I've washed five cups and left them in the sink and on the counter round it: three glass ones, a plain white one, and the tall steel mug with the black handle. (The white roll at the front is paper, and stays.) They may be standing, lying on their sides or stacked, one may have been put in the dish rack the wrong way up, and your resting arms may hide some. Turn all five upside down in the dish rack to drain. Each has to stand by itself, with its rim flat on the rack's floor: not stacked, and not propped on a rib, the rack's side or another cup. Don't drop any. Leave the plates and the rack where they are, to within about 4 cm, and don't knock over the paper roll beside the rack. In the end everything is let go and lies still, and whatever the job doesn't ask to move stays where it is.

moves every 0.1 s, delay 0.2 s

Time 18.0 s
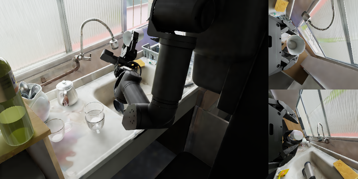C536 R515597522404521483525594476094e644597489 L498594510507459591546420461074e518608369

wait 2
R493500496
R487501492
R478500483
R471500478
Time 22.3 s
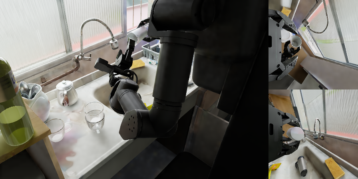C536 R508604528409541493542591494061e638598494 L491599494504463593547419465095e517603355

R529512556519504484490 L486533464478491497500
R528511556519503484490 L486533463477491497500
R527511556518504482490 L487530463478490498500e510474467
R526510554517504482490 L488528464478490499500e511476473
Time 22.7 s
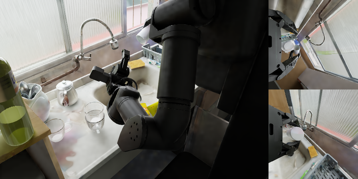C536 R520610550422561512563577515061e642589505 L483614479490492599546411498095e519594337

R523508552516504482490 L489524464478491500500
R523509553515505481490 L490520464478492500500
R520508552515505481490 L491516465478491501500
R520507551514505480490 L492513465478492503500
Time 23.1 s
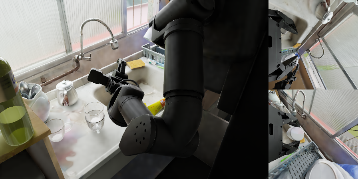C536 R531615572443575533582551525061e641581514 L476625464475525594543417534095e521584326

R517509548513505481490 L493509465478492504500
R516510548513505483490 L493507465478492505500
R512520538510504486490 L495506466479493504500
R510527530508504488490 L494506466478493504500
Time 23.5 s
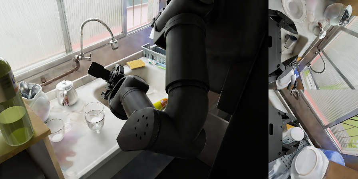C536 R541620593469579553595520526061e634577522 L471631449461553575540436566095e521575320

R506538519505502491490 L493506467478493505500e496500501
R503545512503501495490 L494505468479493505500e495505504
R503549505 L492504469480492505500
R502550499 L493504471480493504500
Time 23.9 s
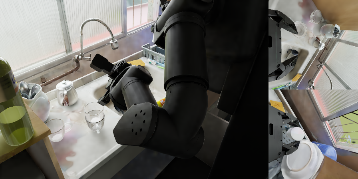C536 R545633605484576563597502523061e627578523 L467635433449571548534465587095e519573319

R502545497 L495503478483495503500
R502539497 L495502484487496503500
R501530499e490511492 L497502490492498502500
R501525499e490510493 L499502494495499501500
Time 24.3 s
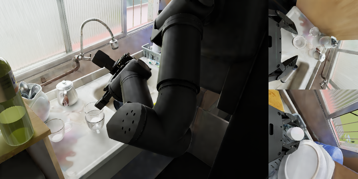C536 R545651606485576563597501522061e624583520 L463637420440577521525493597095e514576322

R500517498 L500501497497499501500e503506503
R502511499 Le505505502
R501505500 L502501501
R501504499
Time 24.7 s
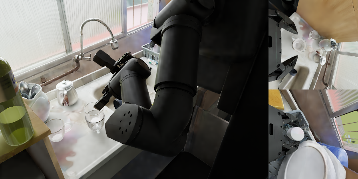C536 R545659606485576563597501522061e621586518 L462637418438577514523500597095e513578324

R502504498
R502504498
R502504498
R502503498
R502503499
R502503499
R502503498499500499519 L498505500
R502503498499500499519 L495510501
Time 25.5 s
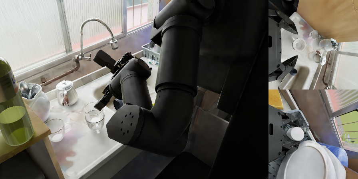C536 R545659606485576564598501522061e620586518 L463637418438577514523500597095e514579324

R501503499500500499516 L492518502
R499499501501500500508 L489524504
R500493500 L489526503
R500487498 L490524503
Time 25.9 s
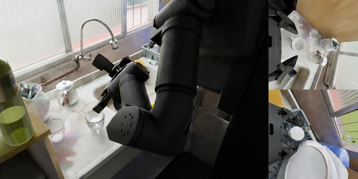C536 R545660606486576563597500522078e621586518 L460643419438577514523500597095e514581326

R501472496 L492519502e506510507
R502462493 L493516502e506509506
R500456491500498503515 L495510501
R498458486498496506515 L497506501
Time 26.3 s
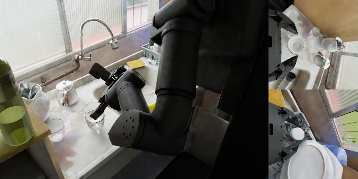C536 R546654603486577562598500522079e624585518 L456652420438577514523500597095e515584328

R495469482496493511512 L499503501500500499460
R491480479495490515506 L500501501500500499460
R493490476494488516500 L499499500500500500460
R492493475493487516500 L499500500500500500460
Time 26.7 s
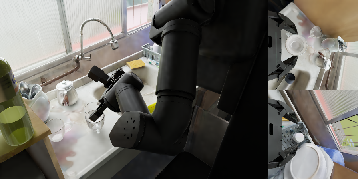C536 R542639596470577557594515530094e633581518 L456654420439578514523500597087e515586329

R493494475492488516500e523497490 L499500500500500500460
R492493474492488517500e519499489 L499500500500500501460
R491493474492488518500 L499494500e504500499
R491495474492488517500 L500489500
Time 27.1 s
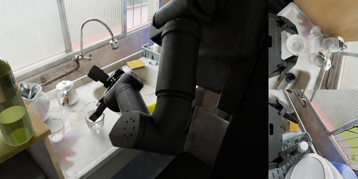C536 R536635585441570540579542544095e644579515 L455654420439578514523500597084e515586329

R492495476492488516500 L500474500
R491495475493488517500 L500463500
R491494475493489517500 L507464518507502495490
R491496473492489516500 L517471534513502490490
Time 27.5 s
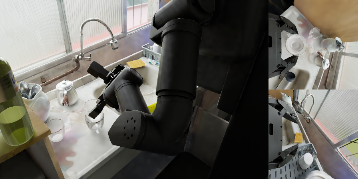C536 R530631573418554518554567551095e648579513 L456648420439578513522501597084e515585329

R490496469492489515500 L521475544516502488490e499515514
R490495466492489515500 L523478549517502486490e499518518
R491495460492490515500 L523479551518502485490
R492496456492491514500 L524479551518502485490
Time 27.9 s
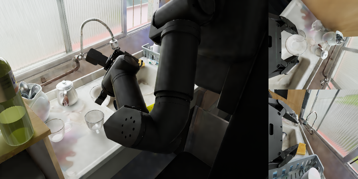C536 R526627560405532498527583549095e648581511 L465638433454584529524480595084e513587331

R493497450492491512500 L525482549517502485490
R495497446492492511500 L525483549517501485490
R495496442492492511500e502517476 L525485548518501485490
R496498438492492511500e502518474 L527486547518502485490e505513517
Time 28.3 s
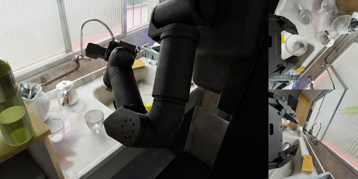C536 R523624542402511482503591541095e647585507 L476630453475582551518452586084e512593339

R496495441492493511500 L527490543517501484490e508512516
R497496443492494510500 L528492542517501484490
R497497452494495509500 L529495540517501484490
R497498460495495507500 L529496538517501484490
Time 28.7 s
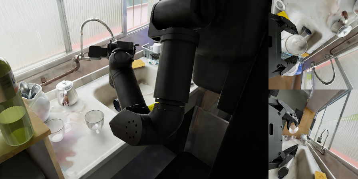C536 R521622518404493471484594531095e647591498 L488625472495570571506429570084e516599347

R498498475496497504500 L530498537517501483490
R498498485498498503500 L530499536517501483490
R499498493 L526499531514501486490
R499499497 L522499527512501488490
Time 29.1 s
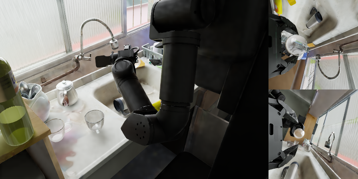C536 R520622504407483467474594523095e647594493 L500623488510549587487414550084e522604353

L515498519509501492490
L510500512505501495490
L505498506502500498490
L503498503e496499499
